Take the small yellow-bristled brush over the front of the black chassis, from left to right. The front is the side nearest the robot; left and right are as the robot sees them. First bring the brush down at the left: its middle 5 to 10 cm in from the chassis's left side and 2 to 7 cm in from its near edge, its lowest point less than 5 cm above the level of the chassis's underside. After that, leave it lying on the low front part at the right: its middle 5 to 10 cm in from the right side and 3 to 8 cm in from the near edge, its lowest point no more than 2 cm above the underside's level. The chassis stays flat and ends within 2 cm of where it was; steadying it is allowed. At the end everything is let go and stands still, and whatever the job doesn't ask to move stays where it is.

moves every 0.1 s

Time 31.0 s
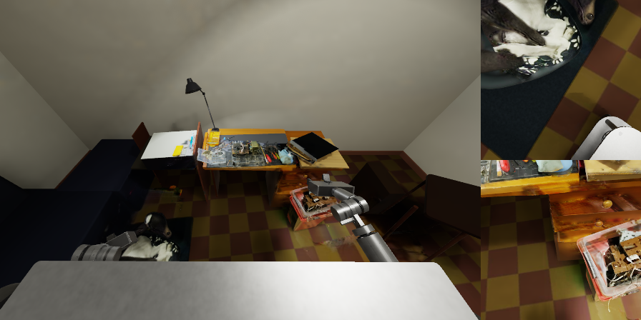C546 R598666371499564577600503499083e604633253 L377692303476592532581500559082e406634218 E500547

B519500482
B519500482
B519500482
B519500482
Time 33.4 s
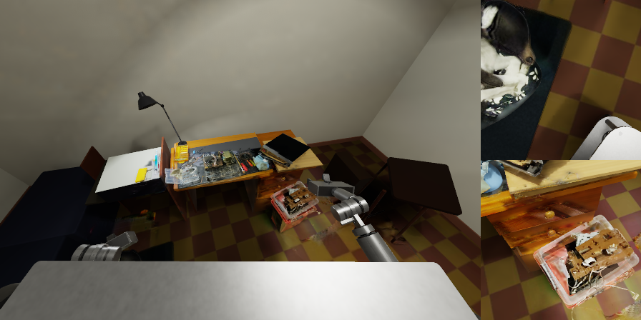C546 R598666371499564577600503499083e604633253 L377692303476592532581500559082e406634218 E500547

B520499482
B519499482
B519499482
B519499482
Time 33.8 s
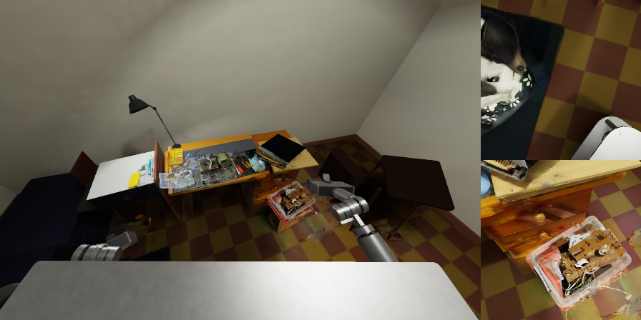C546 R598666371499564577600503499083e604633253 L377692303476592532581500559082e406634218 E500547

B519499482
B520500482
B520500482
B520500482
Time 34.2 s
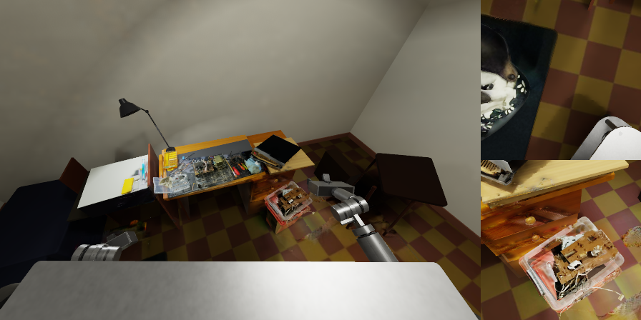C546 R598666371499564577600503499083e604633253 L377692303476592532581500559082e406634218 E500547

B519499482
B519499482
B519499482
B519499482
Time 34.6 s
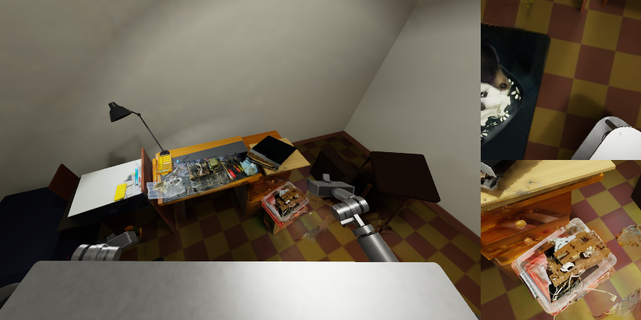C546 R598666371499564577600503499083e604633253 L377692303476592532581500559082e406634218 E500547

B520500482
B520500482
B520500482
B520499482
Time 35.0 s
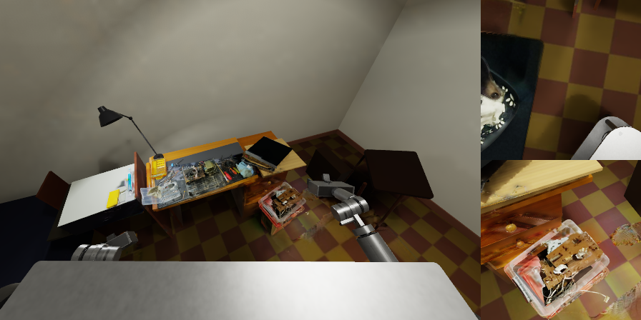C546 R598666371499564577600503499083e604633253 L377692303476592532581500559082e406634218 E500547

B519499482
B519499482
B519500482
B519500482
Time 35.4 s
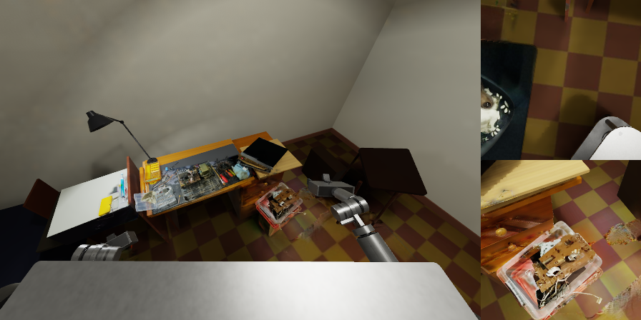C546 R598666371499564577600503499083e604633253 L377692303476592532581500559082e406634218 E500547

B520500482
B520499482
B520499482
B520499482
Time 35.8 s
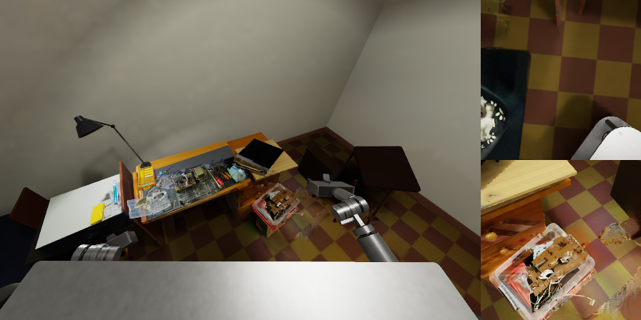C546 R598666371499564577600503499083e604633253 L377692303476592532581500559082e406634218 E500547

B519500482
B519500482
B519500482
B519500482
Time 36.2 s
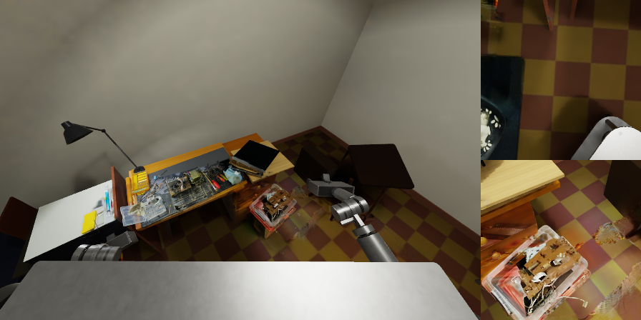C546 R598666371499564577600503499083e604633253 L377692303476592532581500559082e406634218 E500547

B520500482
B520499482
B520499482
B520499482
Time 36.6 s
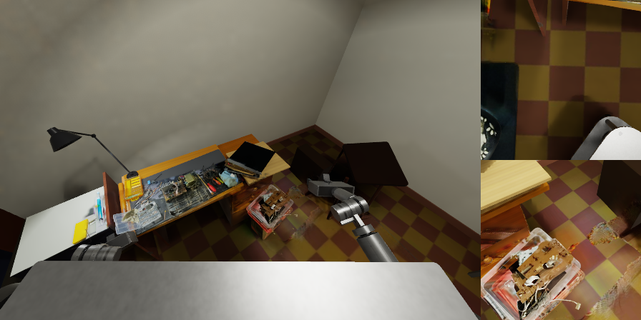C546 R598666371499564577600503499083e604633253 L377692303476592532581500559082e406634218 E500547

B519500482
B519500482
B519500482
B520500482
